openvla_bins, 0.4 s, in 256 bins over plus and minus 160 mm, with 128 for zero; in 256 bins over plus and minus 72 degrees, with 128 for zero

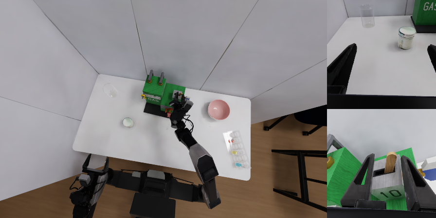R 97 -82 783, 16 -90 41, 86 33 39, 34. L -359 269 742, 18 -94 28, 98 18 -3, 98. Camera 952, 0 -27 -96

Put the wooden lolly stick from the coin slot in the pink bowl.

128 128 129 128 128 128 0 128 128 128 128 128 128 255
